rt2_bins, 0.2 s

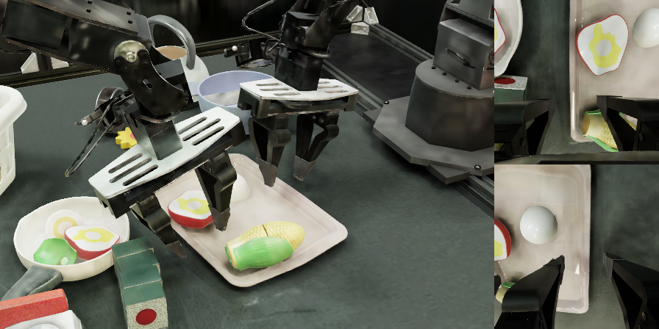R -13 -210 29, -3 22 -98, 21 -95 -22, 39. L -84 -76 32, 3 -26 -97, 21 -94 26, 43. Camera -588 90 446, 78 -34 -53, -40 -92 0

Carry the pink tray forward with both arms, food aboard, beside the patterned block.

0 128 129 125 128 128 128 65 128 128 122 128 128 128 44
